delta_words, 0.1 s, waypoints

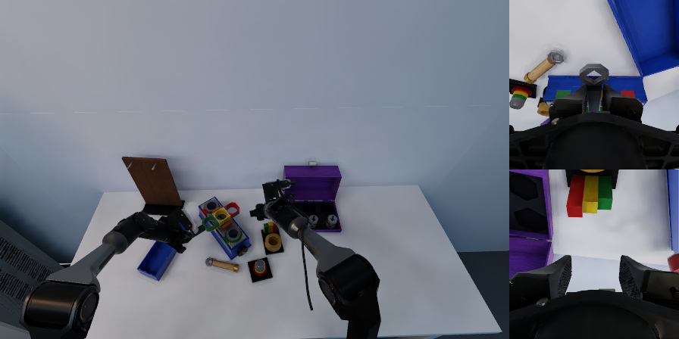R 50 781 511, -8 83 56, -98 3 -19, 49. L -231 801 414, 39 87 29, -61 1 79, 18. Camera 916, 0 74 67, 100 0 0

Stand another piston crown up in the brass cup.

R right 103 down 25 away 5 cw 14 tipleft 1 open 1 L up 21 away 2 tipaway 1 close 18
